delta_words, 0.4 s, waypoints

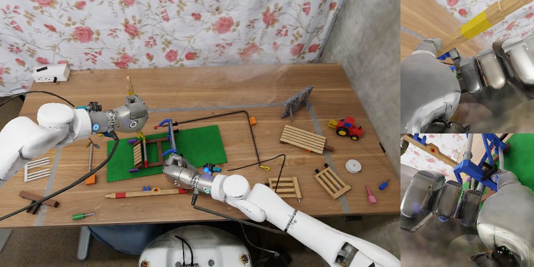R -91 836 468, -20 25 95, 98 10 18, 12, tips -39 -155 236, -39 -174 237, -19 -147 138, 2 -149 134, 22 -157 126. L -217 675 561, -16 31 94, 99 4 15, 13, tips -67 158 223, -68 180 224, -35 155 127, -17 158 124, 2 165 116. Camera 896, 0 83 56, 100 0 0

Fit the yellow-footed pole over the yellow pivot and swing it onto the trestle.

R right 0 tipaway 0 close 12t500500500 L left 4 down 10 tipaway 1 tipright 3 close 13t500500500
